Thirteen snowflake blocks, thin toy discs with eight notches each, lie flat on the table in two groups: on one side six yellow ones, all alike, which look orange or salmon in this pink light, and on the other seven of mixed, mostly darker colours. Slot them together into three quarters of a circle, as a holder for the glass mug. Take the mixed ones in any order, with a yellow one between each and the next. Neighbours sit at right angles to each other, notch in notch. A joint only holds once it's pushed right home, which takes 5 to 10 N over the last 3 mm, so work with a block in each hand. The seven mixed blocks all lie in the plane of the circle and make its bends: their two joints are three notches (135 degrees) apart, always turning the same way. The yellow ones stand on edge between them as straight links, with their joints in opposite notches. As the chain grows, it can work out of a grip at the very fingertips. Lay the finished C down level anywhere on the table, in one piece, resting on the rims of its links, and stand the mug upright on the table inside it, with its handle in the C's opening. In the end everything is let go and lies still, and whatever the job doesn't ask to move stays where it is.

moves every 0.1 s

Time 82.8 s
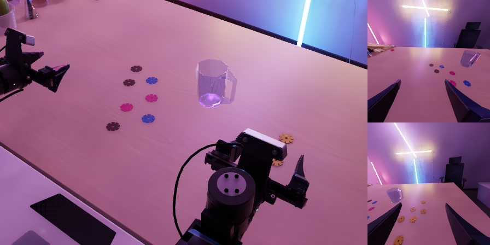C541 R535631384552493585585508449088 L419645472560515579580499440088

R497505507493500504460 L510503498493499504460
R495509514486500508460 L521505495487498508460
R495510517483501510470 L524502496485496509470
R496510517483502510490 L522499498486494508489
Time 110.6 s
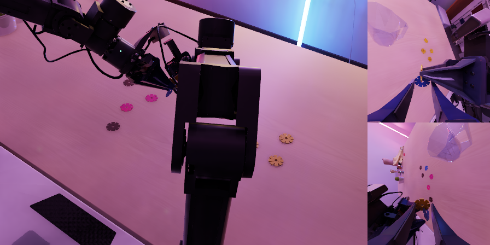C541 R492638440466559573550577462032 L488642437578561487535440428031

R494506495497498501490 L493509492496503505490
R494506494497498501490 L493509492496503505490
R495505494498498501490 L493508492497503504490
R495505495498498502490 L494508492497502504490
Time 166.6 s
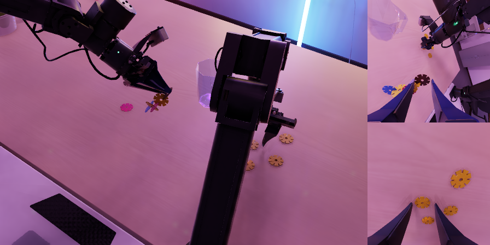C541 R535676432499600499590501456045 L486643435575563483535439429031

R501510500
R501507500
R500504500
R500504500
R501504500
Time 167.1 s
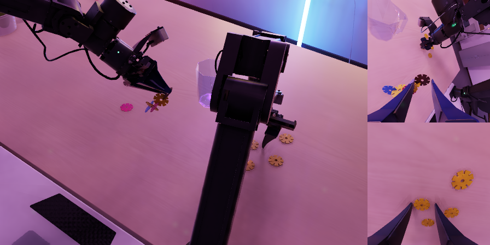C541 R535677432499600500590501456045 L486643435575563483535439429031

R501504500500499500460
R500504500500499500460
R500504500500500500468
R500504499499500500469
R500503500499500501469
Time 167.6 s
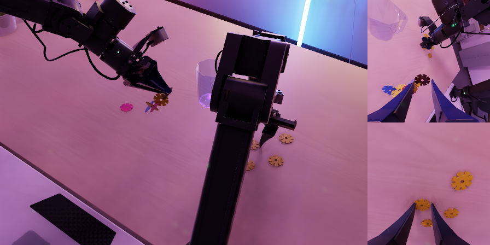C541 R535677432499600500590501457031 L486643435575564483535439429031

R500503499499500501469
R499491499
R499478500
R491467501505502504490
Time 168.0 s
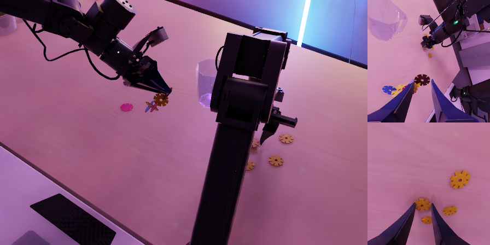C541 R535674432498600499590502457031 L486643435575564483535439429031

R484461503511505507490
R477461506516507511490
R474465509518508512490
R472468509518509513490
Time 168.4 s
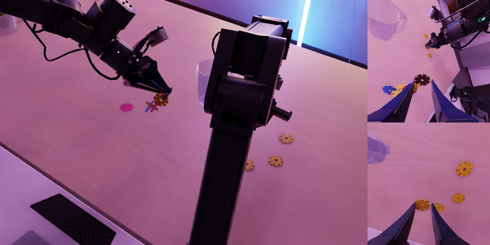C541 R528663433487598517585520451031 L486643435575564483535439429031

R472467510518509513490
R472466511519509514490
R473466511520509514490
R473466512520509514490
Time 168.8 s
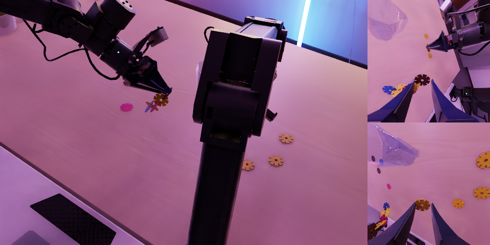C541 R518654435475589539574543449031 L486643435575564483535439429031

R473465512520508513490
R472463512519508513490
R472462512519508513490
R472462512517507512490
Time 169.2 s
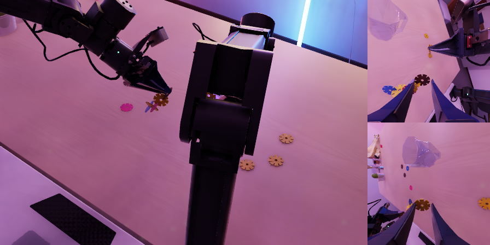C541 R508644437468575558561563453031 L486643435575564483535439429031

R471462511515506510490
R472467510512505508490
R476473510510504507490
R483480508508503505490
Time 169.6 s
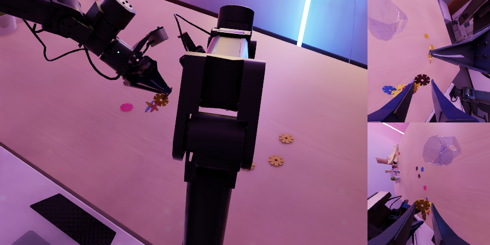C541 R499636440465564568552574458031 L486643435575564483535439429031

R487490507505502503490
R490496507504502501490
R492499507503501500490
R494499506503501500490
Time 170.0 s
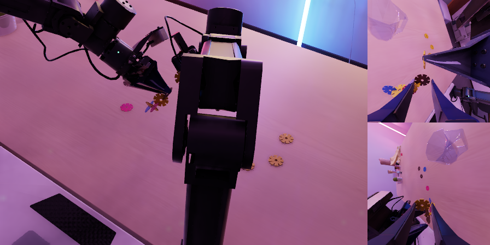C541 R495637441466562570551575458031 L486643435575564483535439429031

R496496505
R496496502
R495496500
R494497498
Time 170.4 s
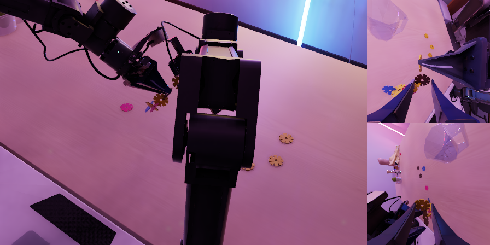C541 R494639441466563570551575458031 L486643435575564483535439429031

R495494499503500500490
R497492501503500500490
R498491502503500500490
R499490502503500501490
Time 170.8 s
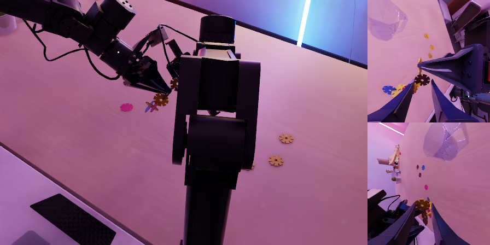C541 R493640440466563570551575458031 L486643435575564483535439429031

R499490502503500501490
R498490502503500501490
R499490502503499500490
R498493502
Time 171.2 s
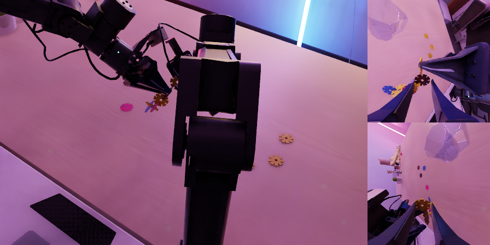C541 R493639441466562571550576458031 L486643435575564483535439429031

R499495501
R499496501
R500497501
hold
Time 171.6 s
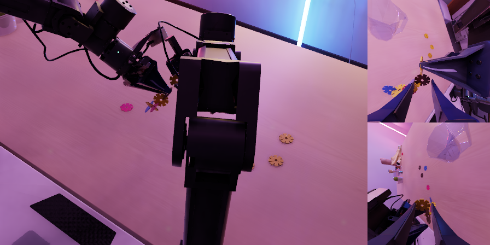C541 R493638441465561571551576460031 L486643435575564483535439429031

hold
hold
R499500499501500501490
R498501499501499503490
R497503498
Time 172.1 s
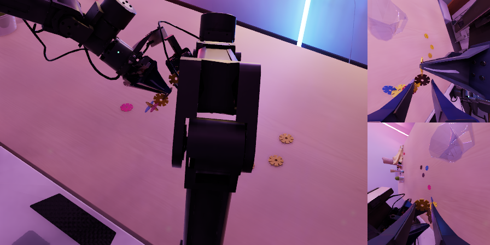C541 R492637441464559572550577462031 L486643435575564483535439429031

R498505496
R498505496
R498504496
R497504496
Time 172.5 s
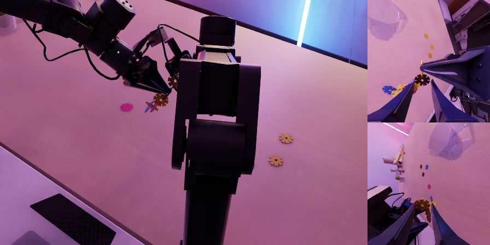C541 R492638440464559572550578462031 L486643435575564483536439429031

R497505496
R497504496
R497504497
R497504497
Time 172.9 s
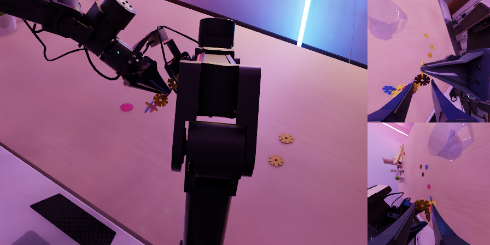C541 R492638440464559572550578462031 L486643435575564483536439429031

R497503498
R497503498
R499502499
hold
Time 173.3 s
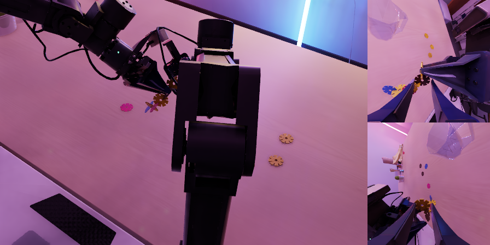C541 R491639439464559572549578461031 L486643435575564483536439429031

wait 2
R497504496499499500490 L503497504501499499490
R494508493498499500490 L506493507
R493511491496498501490 L508490509502498497490
R490514489493497502490 L509486511503498494490
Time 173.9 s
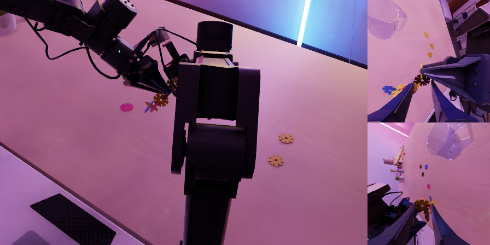C541 R491639439465558573550578462031 L486643435574565482536439429031

R490514489493496502490 L509486510504498494490
R490514489493496502490 L509487510504498494490
R490514489493496502490 L509487510504497494490
R490514489493496502490 L509487510504497494490
R491514489493496502490 L509487510504497494490
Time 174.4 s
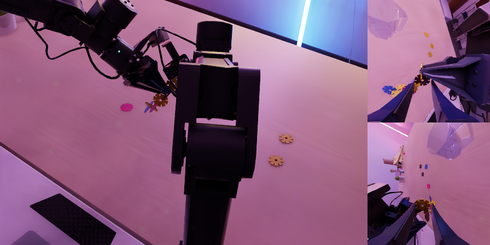C541 R491639439465558573550578462031 L486643435574565482536439429031

R491512490494497502490 L510486510504497494490
R492511490494497502490 L510487510504497494490
R492511490494497502490 L509487510504497494490
R492511490494497502490 L508488509503498494490
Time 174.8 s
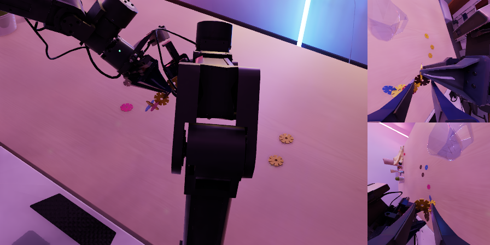C541 R491639439465558574550578462031 L487643436575564483536439429031

R491512489493496503490 L507490507502498495490
R491512488493496503490 L506490506502499496490
R490513488493496503490 L506491505502499496490
R490513488493496503490 L505491505502499496490
R490513488493496503490 L505491505502499496490
R490513488493496503490 L505492505502499496490
R490514487493496503490 L505492504502499496490
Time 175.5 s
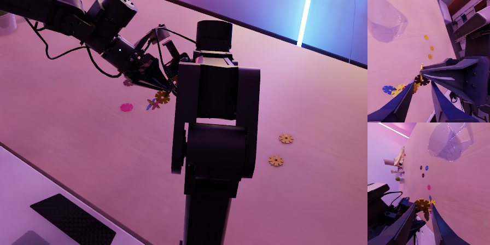C541 R491639440466558574550578462031 L487642436576563484536439429031

R498501497498498502490 L497505495499501501490
R505488507502500500490 L489518485497503506490
R504489506 L488519484496503506490
R503491505503500500490 L486520483495504508490
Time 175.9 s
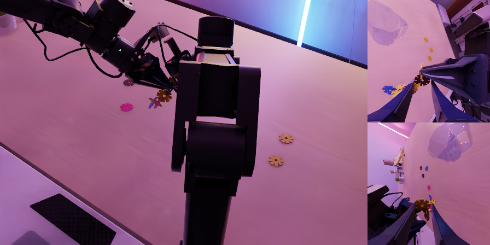C541 R492638440466559573550578461031 L488642437578561486535440428031

R502492505504500501490 L486521484494504509490
R502492505504500500490 L486520485494504509490
R502493504503500501490 L487519486495504509490
R501495503 L488517487495503508490
R499498501501499501490 L489515489496503507490
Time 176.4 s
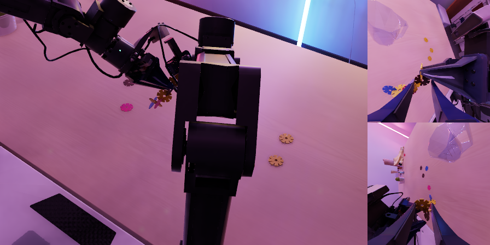C541 R492638440466558574550578462031 L488642437578561486535440428031

R498500499500499501490 L490512490496503506490
R497502498499498501490 L492510490496503505490
R496504496498498501490 L493509491497503505490
R495504496 L493508492497503505490
R495505495 L494508493497503505490
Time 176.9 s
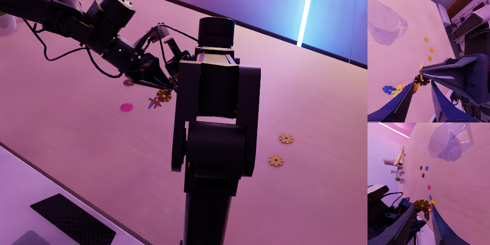C541 R492638440465558574550578462031 L488642437577562486535440428031

R495504495 L494508493497503504490
R495504495 L495507493497502504490
R496504496 L495507493497502503490
R496504496 L495507493497502503490
R496504496 L495507493497502503490
R496504496 L495507493497502503490
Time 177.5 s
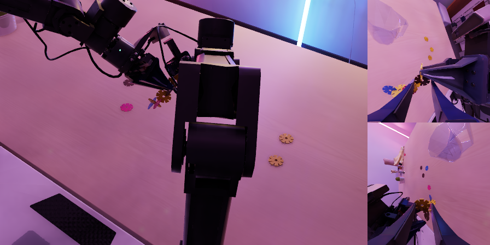C541 R492638440465558574550578462031 L487642436577563485535440428031

R496503497 L495507493497502503490
R497502497 L496506494498502503490
R498501498 L497504496
L498503497
